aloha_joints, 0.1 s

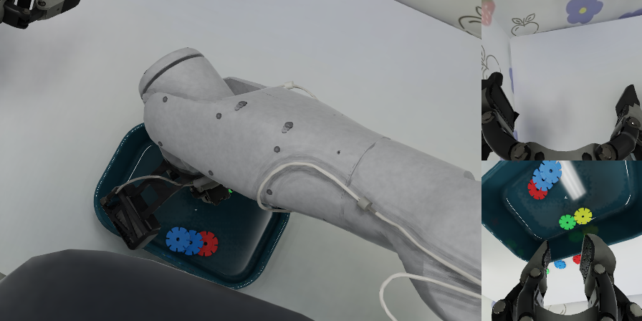R joints 9 -100 -31 -73 -30 -57 38, 309 92 116, -14 -1 -99, 54 83 -9, 37. L joints 82 -84 -117 -118 62 -34 -70, 460 349 243, 79 -20 -58, -26 -96 -3, 121. Camera 193 -10 1037, 17 7 -98, 37 -93 0
[1.434, -1.469, -2.036, -2.055, 1.078, -0.594, -1.221, 1.00, 0.158, -1.747, -0.547, -1.272, -0.515, -0.994, 0.657, 0.31]

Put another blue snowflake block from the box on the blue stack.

[1.434, -1.469, -2.036, -2.055, 1.078, -0.594, -1.221, 1.00, 0.289, -1.920, -0.711, -1.339, -0.643, -0.970, 0.381, 0.31]
